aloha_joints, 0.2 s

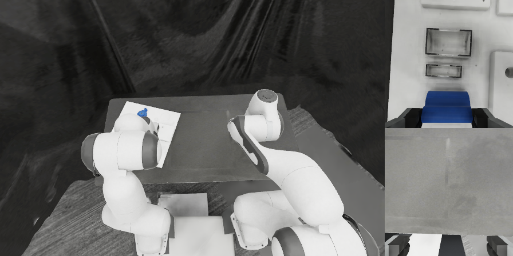R joints 1 -39 0 -158 1 120 46, 334 -243 316, 2 1 -100, -1 -100 -1, 78. L joints -15 13 12 -154 -9 167 -23, 408 241 70, 1 1 -100, 96 -29 1, 48. Camera -95 38 1197, 47 -3 -88, -7 -100 -1
[-0.269, 0.221, 0.212, -2.692, -0.164, 2.916, -0.402, 0.62, 0.013, -0.674, 0.003, -2.751, 0.017, 2.093, 0.802, 1.00]

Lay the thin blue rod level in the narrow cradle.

[-0.193, 0.232, 0.198, -2.674, -0.180, 2.892, -0.292, 0.04, 0.013, -0.674, 0.003, -2.751, 0.017, 2.093, 0.802, 1.00]
